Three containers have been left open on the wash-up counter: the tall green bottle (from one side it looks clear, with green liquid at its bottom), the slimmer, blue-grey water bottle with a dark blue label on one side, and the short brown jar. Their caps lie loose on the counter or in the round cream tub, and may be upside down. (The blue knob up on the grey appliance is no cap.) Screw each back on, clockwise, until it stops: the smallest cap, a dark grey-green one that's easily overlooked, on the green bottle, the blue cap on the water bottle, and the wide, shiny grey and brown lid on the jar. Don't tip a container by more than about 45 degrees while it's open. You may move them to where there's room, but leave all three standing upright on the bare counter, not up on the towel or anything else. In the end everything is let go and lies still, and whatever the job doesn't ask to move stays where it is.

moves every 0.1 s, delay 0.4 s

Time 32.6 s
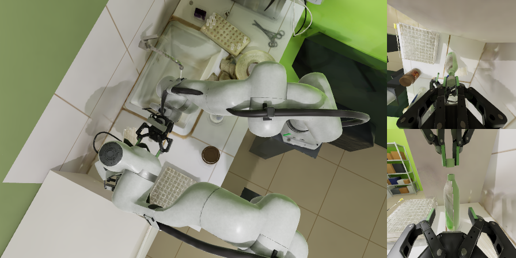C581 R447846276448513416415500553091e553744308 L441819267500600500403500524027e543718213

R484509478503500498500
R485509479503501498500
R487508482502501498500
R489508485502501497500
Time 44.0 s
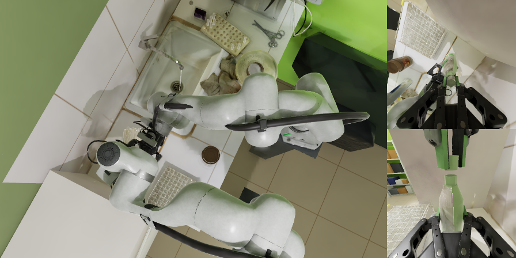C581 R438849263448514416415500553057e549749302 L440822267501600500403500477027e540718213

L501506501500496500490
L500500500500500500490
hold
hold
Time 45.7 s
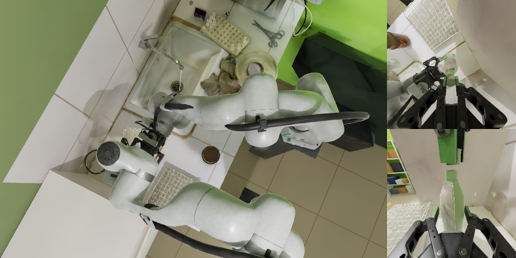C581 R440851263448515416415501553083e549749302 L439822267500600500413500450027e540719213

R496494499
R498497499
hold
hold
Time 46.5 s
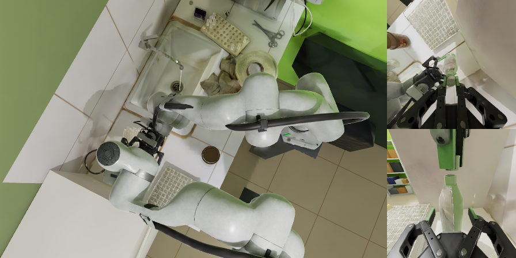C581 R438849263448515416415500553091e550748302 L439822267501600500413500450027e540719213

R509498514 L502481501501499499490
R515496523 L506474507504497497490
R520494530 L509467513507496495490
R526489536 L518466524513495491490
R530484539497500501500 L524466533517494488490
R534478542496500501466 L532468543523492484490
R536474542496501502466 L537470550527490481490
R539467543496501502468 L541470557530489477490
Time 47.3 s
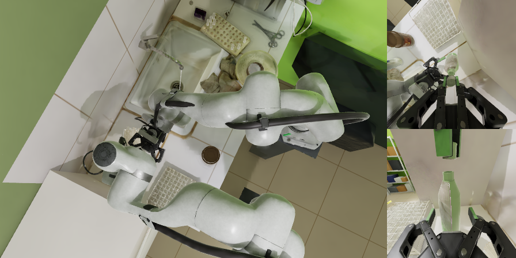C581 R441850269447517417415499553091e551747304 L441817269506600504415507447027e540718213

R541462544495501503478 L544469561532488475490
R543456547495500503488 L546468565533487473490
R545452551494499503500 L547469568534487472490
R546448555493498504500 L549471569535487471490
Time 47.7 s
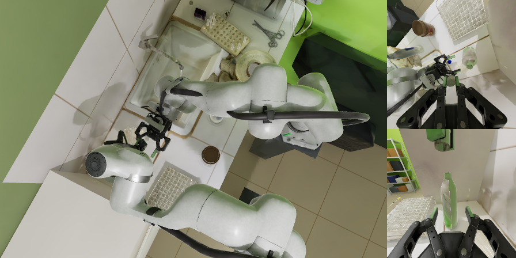C581 R448845282447517417416501554069e555741309 L451811282523593529425536445027e541718213

R546446558492497503500 L550471570536487470490
R546445560492495503500 L549472568535488469490
R545445561491494503500 L548472566535488469490
R544446561491493503500 L541474557531489472490
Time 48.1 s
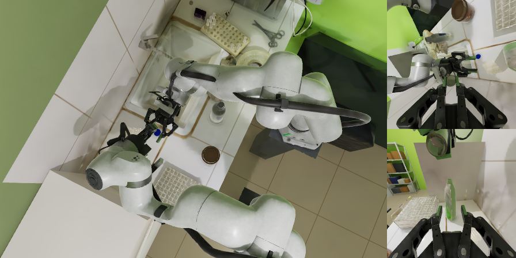C581 R458834297447514416415500553057e562734315 L466803303542567561448573455027e540718213

R544448560491493503500 L535476550527491475490
R542449558493494503500 L525480537520493481490
R540450556494495502500 L517483527516494486490
R538451552495496502500 L508486515510496492490
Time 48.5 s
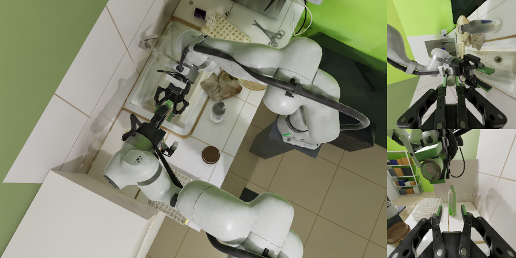C581 R470819316452508413413500549057e570729323 L481795323549526583481596481027e538719214

R537451548496497502500 L502489507506497496490
R533455540497498501500e527491514 L499490502504497498490
R530459532497499501500e528490511 L498490501503497499490
R522465518 L499490501503498499490
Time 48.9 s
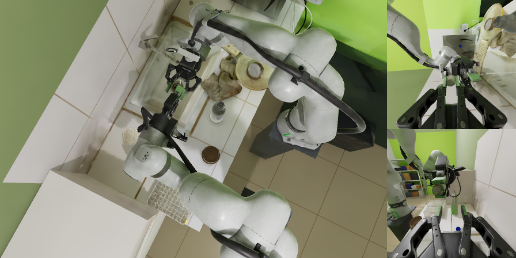C581 R483806334455503411411500545057e577727330 L488792333547504588498600497027e536720216

R515471505498499501500 L499491501503498499490
R506479492 L500493500
R500486483 L500495500
R498492482 L501497499
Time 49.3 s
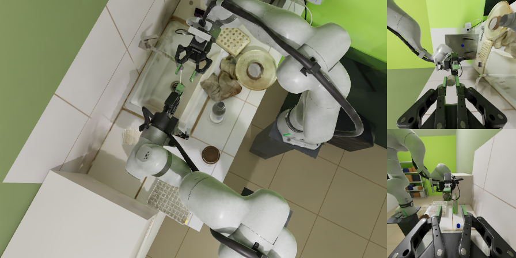C581 R491796345454502411411500546057e583724333 L488792334547502588500600498027e535720217

R498496483 L501498498
R499497488 L501498498
R501497492 L500499498
R501496495
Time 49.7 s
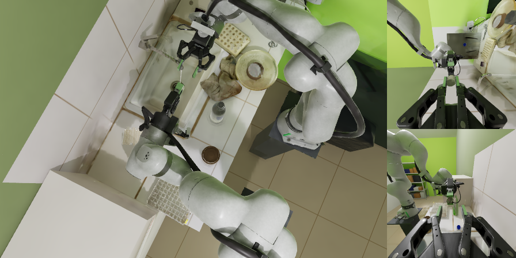C581 R491791344455502411411499545057e587722333 L488790334546499589501600500027e535720217

R502496496497502500500
R501495497
R501495497
R500495497
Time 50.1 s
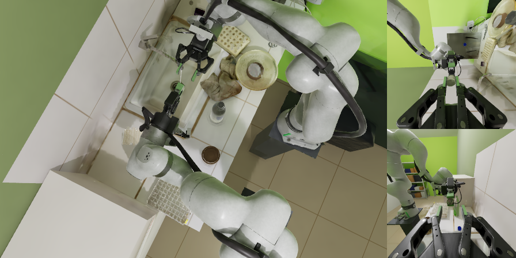C581 R491791341456502410410500544057e588722332 L488790334545500589500600500027e536720216

R499496498
R498497499
R498498500
R498499501
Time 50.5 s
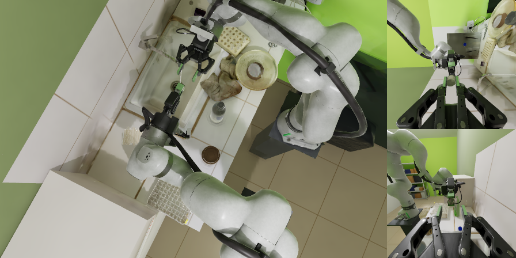C581 R492791341456502410410501544057e589722332 L488790334545500589500600500027e536720216

R498500501
hold
hold
hold
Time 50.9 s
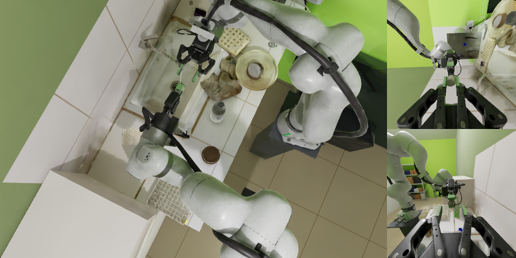C581 R492790340455500411411501545057e590721332 L488790334545500589500600500027e536720216

R499501499
R498501498
R497501494
R496502492
R495501488
R495501486
R495500486
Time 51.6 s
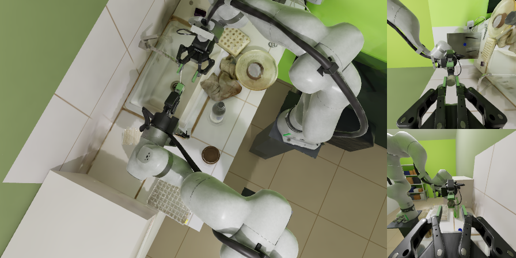C581 R491790340454500411411501546057e590721332 L488790334545500589500600500027e536720216

R496499487
R497498488
R497498489
R498498491
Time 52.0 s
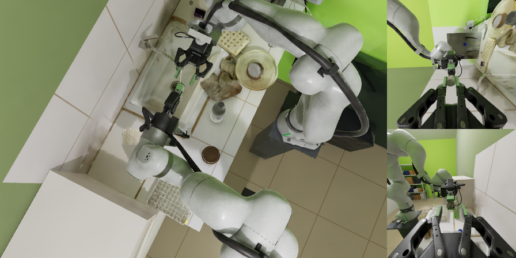C581 R489791337455500411411501545057e590721331 L488790334545500589500600500027e536720216

R498498492
R499498494
R499498495
R500498497
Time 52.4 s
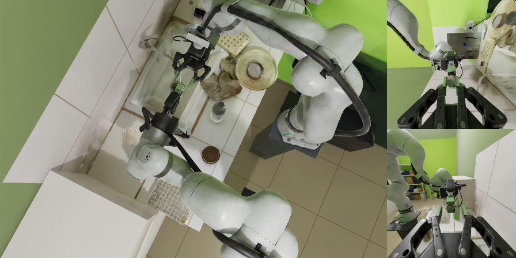C581 R487791333455500411411501545057e590721330 L488790334545500589500600500027e536720216

R501498498
R501499499
hold
R501499499500500501460
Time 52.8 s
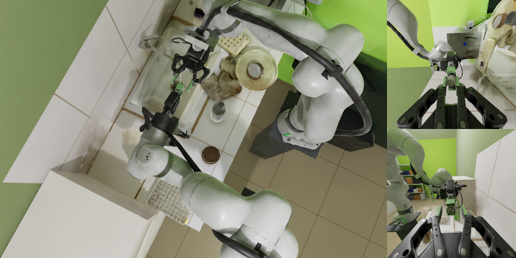C581 R487791332455500411411501545057e591721330 L488790334545500589500600500027e536720216

R501499499500500501460
R500499500501500501460
R500500500501500500460
R500500500501500500466
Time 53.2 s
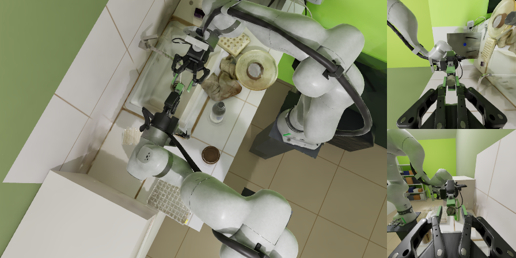C581 R487791332454500411411501546055e591721330 L488790334545500589500600500027e536720216

R500501500500499500474
R500501500500499500474
R500501500500499500474
hold
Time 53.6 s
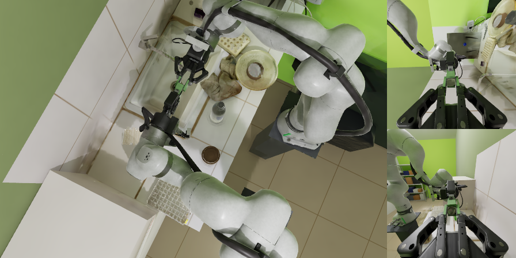C581 R487790331454500411411500546027e592721329 L488790334545500589500600500027e536720216

hold
hold
hold
hold
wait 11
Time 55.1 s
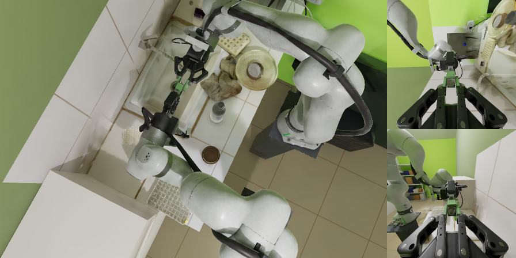C581 R487790331455500411411501545027e591721330 L488790334545499589501600500027e536720216

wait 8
L501500500500500500529
L501500500500500500529
L501500500500500500529
L499500499500499500522
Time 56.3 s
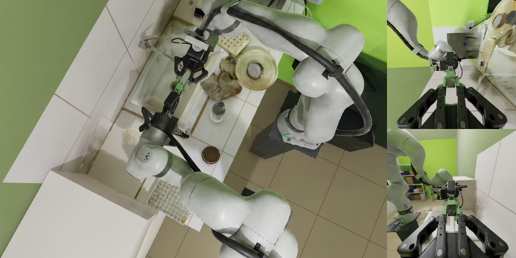C581 R487790332455500411411501545027e591721330 L488790334545500589500600500027e536720216

R501501502 L496500498500499500513
R501501502 L496500498
R501501502 L496500498
R501501502 L496500498
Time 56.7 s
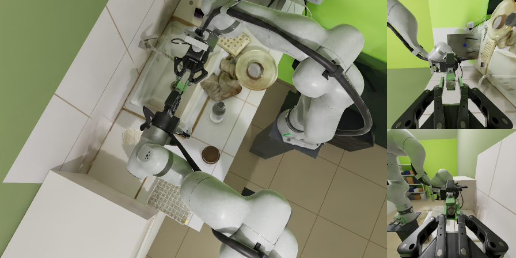C581 R487790331455500410410500545027e591721329 L489790334547500589500600500052e536720216

R501501502 L496500498
R501501502 L497500498
R501501502 L498500499
R501501501
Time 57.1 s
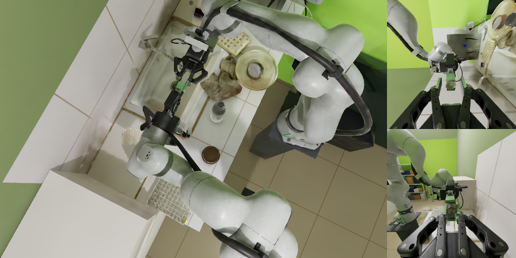C581 R487790331455500410410500545027e591721329 L489790334546500589500600500057e536720216

hold
R501501501 L500500500
R501501502 L500500499
R502501503 L499500497
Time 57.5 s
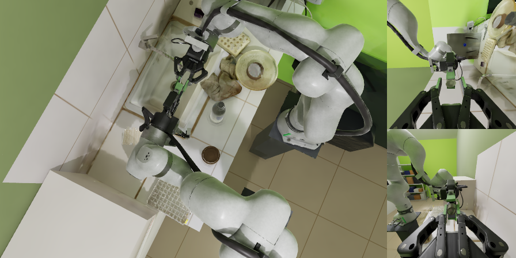C581 R487790331455500411411500545027e591721330 L488790334546500589500600500057e536720216

R503500504 L498500496
R505500508 L497500491
R507500511 L496500488
R508504510503500500490 L494498481499502502500
R508508507506499499490 L494496475498503504500
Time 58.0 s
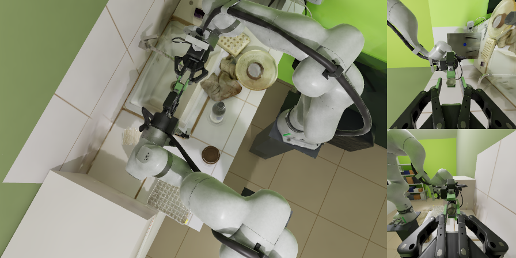C581 R487791332455500411411500545027e591721330 L488790333545500589500600500057e536720216

R507518497512498498490 L492490467496506508500
R504527489518498497490 L491485462494508511500
R501537476525498495490 L489477455490511517500
R500544463530498493490 L487472451488514521500
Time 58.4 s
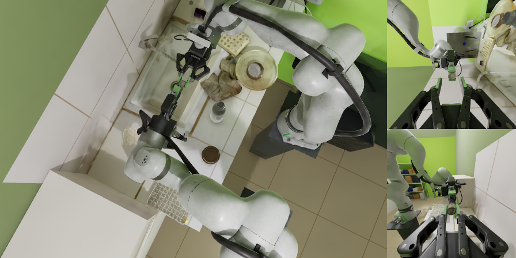C581 R489792335454503411411501546027e592721330 L485790330545501589499600500057e536720215

R500552451535497492490 L486467444485516525500
R502556446538497491490 L484464440484518527500
R503559444540497489490 L483463437482519529500
R504562445542497488490 L481463435482520530500
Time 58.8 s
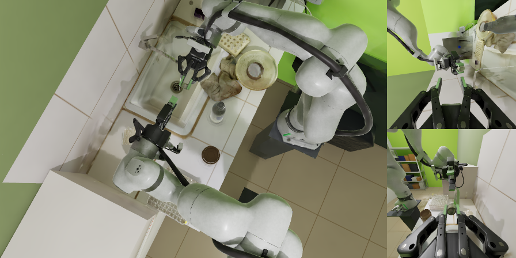C581 R490805334457527414410497544027e595720328 L482786317552515584483598493057e540718212

R503565446541496487490 L481466441483519527500
R502568448541495487490 L482470448485517525500
R499570452538494487490 L485478461489514519500
R496572455537493487490 L488485472493512514500
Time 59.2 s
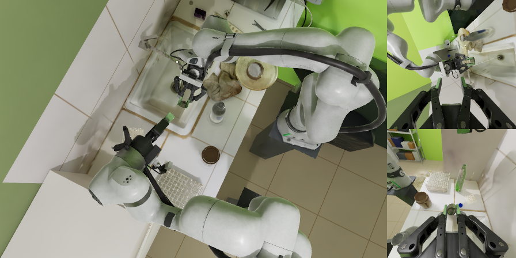C581 R488825319467565432407490536027e601718323 L477776297558545569453587483057e546717210

R492571460533492487490 L492492484496509508500
R488570463530492488490 L495497492499506504500
R484564468524492491490 L496500496500505502500
R481560472521493492490 L497501497500504501500
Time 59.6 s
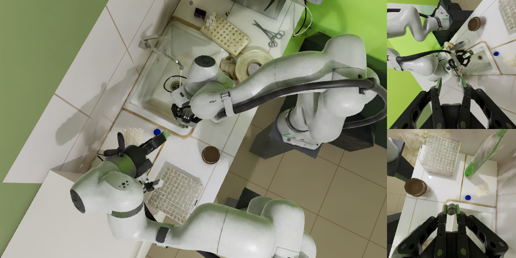C581 R489845304482591463403491523027e596719316 L473768283553566554433571479057e548717209

R482555479515495495490 L497501498500504501500
R483551484512497496490 L497500498500504501500
R486544491507500498490 L496500499500503501500
R488539495505501500490 L496500500
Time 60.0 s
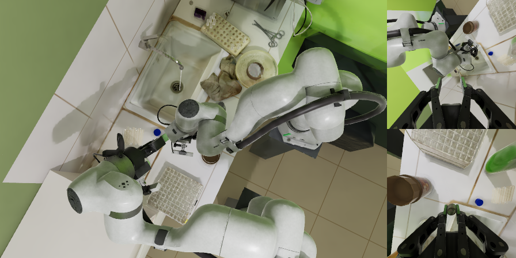C581 R489864294497599490400498509027e581724308 L473767282552568551431569479057e548717209

R490529497503502501490 L497500501
R492521498502502501490e482513496
R493513497501503501490e488509499
R493507496500503501490
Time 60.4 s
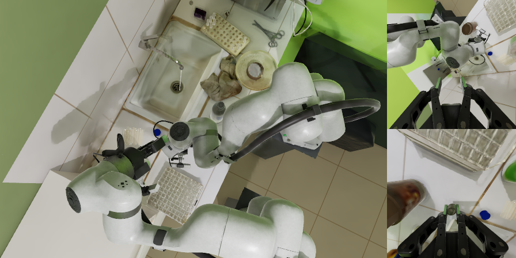C581 R487878290502600499400502504027e569730302 L472767281553569550430568481057e548717209

R494504496500503501490 L502500501
R494502496500503501490 L502500501
R495501496 L502500501
R496501496 L502500501
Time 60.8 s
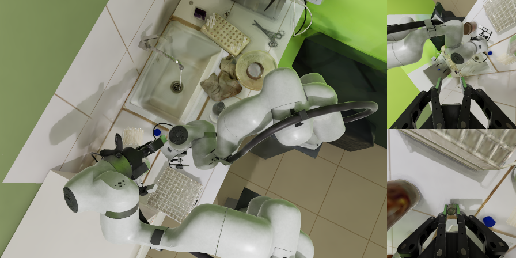C581 R486883290502600500400502504027e565734301 L471767281553568550430569482057e546717209

R496501496
R497501496
R497502497
R498501499
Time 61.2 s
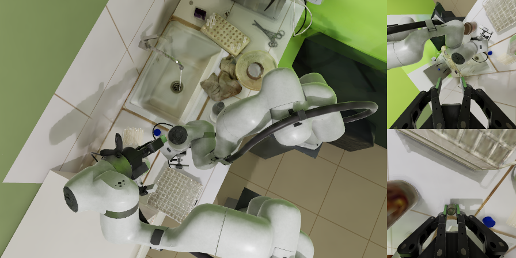C581 R486883290502600501400502505027e564734301 L471767281554568550429569482057e546717209

hold
hold
hold
hold
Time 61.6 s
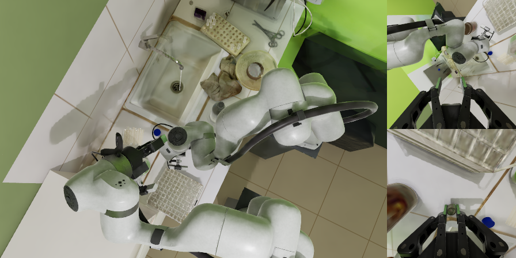C581 R485884289501600500400501507027e564734301 L472767281554568549429568482057e546717209

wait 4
R501500500500499500530
R501500500500499500530
R501500500500500500530
R501500500500500500522
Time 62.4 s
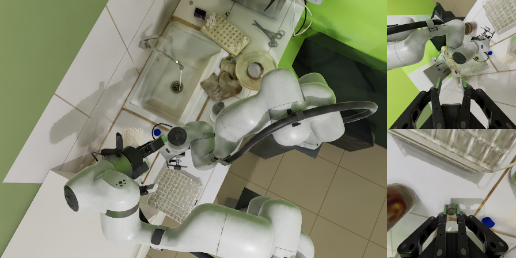C581 R485884289501600500400501507027e563735301 L472767281553569549429568482057e547717209

R501500500500500500513
hold
hold
hold
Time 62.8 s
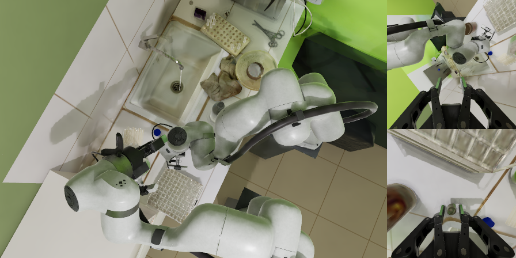C581 R485884289501600500400501507053e563735301 L472767281554569549430568481057e547717209

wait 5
R501498500
R501496500
R501491500 L500504500500501501500
R501486500 L501507501500502502500
R501477502499500501500 L503521502499506505500
R502469504498500501500 L505534503499510509500
R506463512495501501500 L509553505498515514500
R509460519492502501500 L512567506497519517500
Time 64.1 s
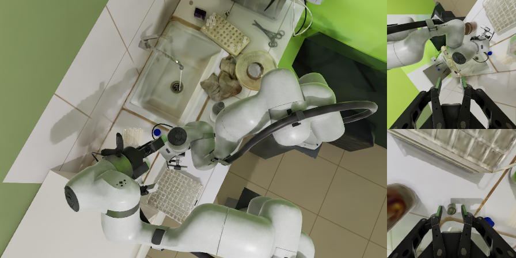C581 R485883289501600500400501507057e564734301 L472768281553569550429568481057e547717209

R513461530486504502500 L515579506496523520500
R515462535481505503500 L516585506496525522500
R517463544475506505500 L517587505496526523500
R517463549472506507500 L517587503496527523500
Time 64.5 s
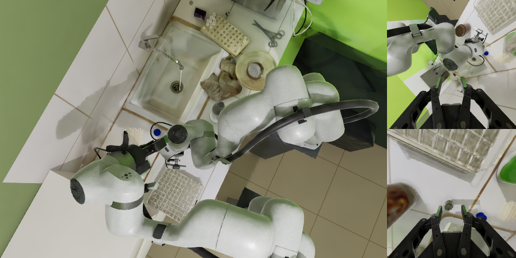C581 R482876291497600498400497508057e568731304 L472781283550576542421560487057e548717210

R516461553469507508500 L517586502495527523500
R515459554467507510500 L516585501495527522500
R512460547468506510500 L516583502494527521500
R509462541471506511500 L515582502494527520500
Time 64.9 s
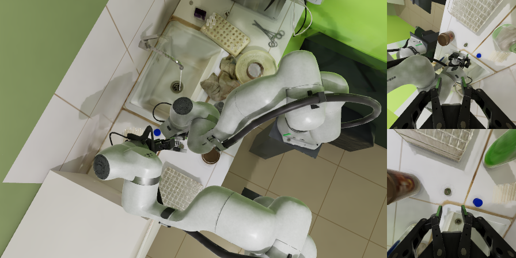C581 R484867304491597478401495516057e575726313 L476807286540587528409540505057e551717212

R505469528477504509500 L513580504494526518500
R500475516482503508500 L511578506494525517500
R495481503488501506500 L510573507495523514500
R492486495492500505500 L509569508496520512500
